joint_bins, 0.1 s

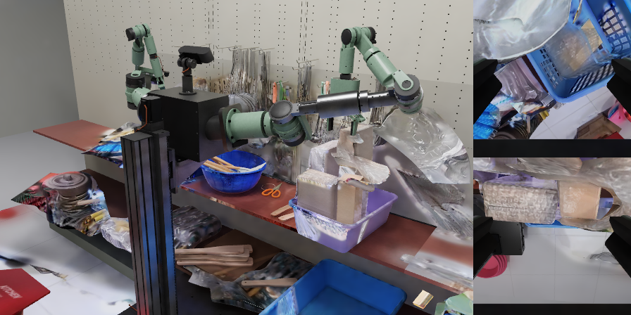R joints 41 3 17 -119 134 126 67, 202 -520 449, 2 -1 -100, 2 -100 1, 75. L joints -5 32 -81 -118 -139 142 -64, 274 521 447, 23 -5 -97, -62 -78 -11, 75. Camera -1126 -1151 875, 72 61 -34, 64 -76 0

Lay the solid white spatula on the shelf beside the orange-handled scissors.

129 133 128 125 132 123 131 255 128 128 128 128 128 128 128 255
